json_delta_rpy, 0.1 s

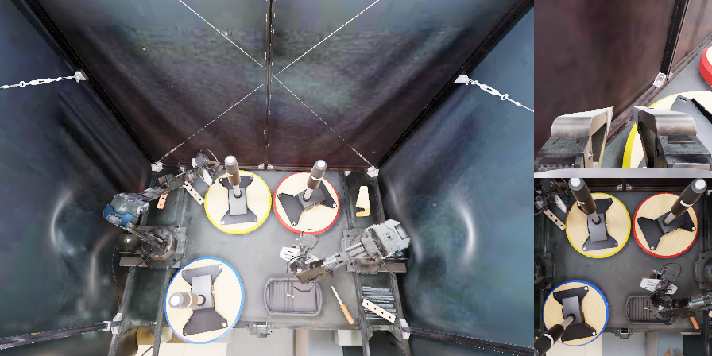R -5 -140 113, 62 -3 -79, 26 95 17, 12. L 375 229 138, 61 -68 -41, -75 -66 0, 19. Camera -217 9 1240, 43 -1 -90, 2 -100 2

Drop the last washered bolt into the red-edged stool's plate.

{"right": {"position": {"x": 14.1, "y": 1.0, "z": 0.6}, "rotation": {"roll": -1.3, "pitch": -3.4, "yaw": 1.6}, "grip": 0.00}}
